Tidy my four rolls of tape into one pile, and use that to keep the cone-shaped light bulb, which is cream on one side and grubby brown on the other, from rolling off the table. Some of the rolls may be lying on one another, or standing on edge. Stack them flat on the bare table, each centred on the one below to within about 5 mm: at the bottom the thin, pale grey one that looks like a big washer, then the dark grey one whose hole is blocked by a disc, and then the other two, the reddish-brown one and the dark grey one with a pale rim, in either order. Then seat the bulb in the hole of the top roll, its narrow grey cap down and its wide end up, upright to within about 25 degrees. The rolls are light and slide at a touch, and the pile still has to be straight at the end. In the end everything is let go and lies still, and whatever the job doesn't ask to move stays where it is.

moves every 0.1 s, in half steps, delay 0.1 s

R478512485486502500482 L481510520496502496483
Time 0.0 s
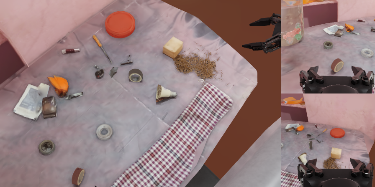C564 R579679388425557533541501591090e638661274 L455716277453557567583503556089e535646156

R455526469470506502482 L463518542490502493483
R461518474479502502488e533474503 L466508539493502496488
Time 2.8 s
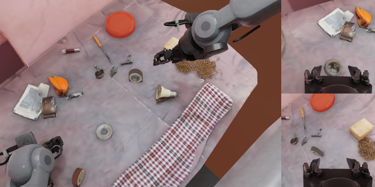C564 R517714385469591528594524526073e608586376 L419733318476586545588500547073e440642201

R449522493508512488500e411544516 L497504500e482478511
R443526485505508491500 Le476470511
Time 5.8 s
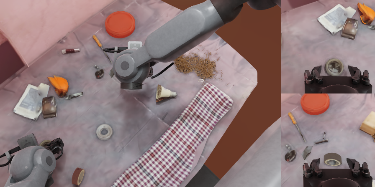C564 R494730386500588547600501497073e566615373 L419739318476586544588501547073e431629209

R500520500e501524493 L500506500e492486512
R501516501e503524494 L500504503
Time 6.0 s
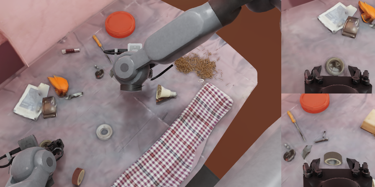C564 R494732386500588548600501498073e566617373 L418740318476586544588501547073e430629210

R503514500500502500500 L501504501
R503512503 L501504501
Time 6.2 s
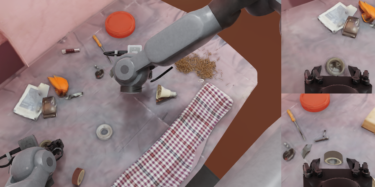C564 R494734386500588547600501497073e566619372 L418740318476586544588501547073e430628210

R499510501 L501504501
R496510502 L501504501
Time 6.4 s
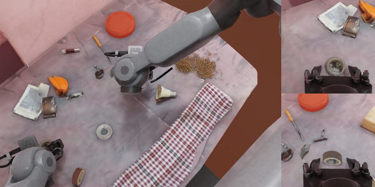C564 R495735386501588548600501496073e566619372 L418740318476586544588501547073e430628210

R497510503 L504504501e493490510
R499506501 L503504500e495490509
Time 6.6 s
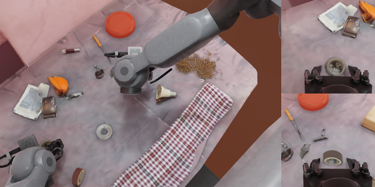C564 R494736386501588548600501496073e565620372 L418741318476586544588500548073e430628211

hold
hold
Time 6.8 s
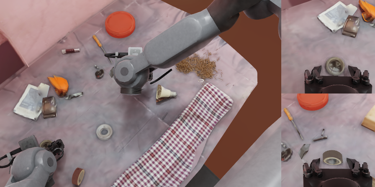C564 R495736386501588548600501496073e565620372 L418741318476586544588501547073e429627212

hold
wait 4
R500500500500500500460 L500500500499502499460
